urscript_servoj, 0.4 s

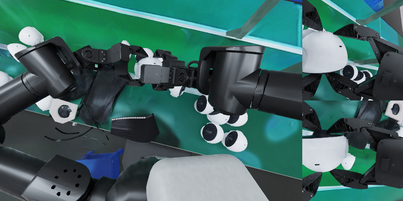R joints -137 -15 120 -116 -93 27 3, 409 139 369, 30 54 -79, 90 13 42, 85. L joints -55 85 -46 -134 58 37 -37, 410 154 363, 30 -70 -65, -95 -23 -19, 87. Camera 192 87 932, 16 5 -99, 23 -97 -1
servoj([-2.3886, -0.2584, 2.0882, -2.0172, -1.6186, 0.4733, 0.0480]) # right
rq_move(20) # right
servoj([-0.9588, 1.4886, -0.7942, -2.3332, 1.0157, 0.6433, -0.6402]) # left
rq_move(14) # left

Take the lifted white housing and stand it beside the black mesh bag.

servoj([-2.3868, -0.2644, 2.0895, -2.0206, -1.6146, 0.4676, 0.0456]) # right
rq_move(0) # right
servoj([-0.9588, 1.4895, -0.7943, -2.3330, 1.0162, 0.6434, -0.6400]) # left
rq_move(76) # left
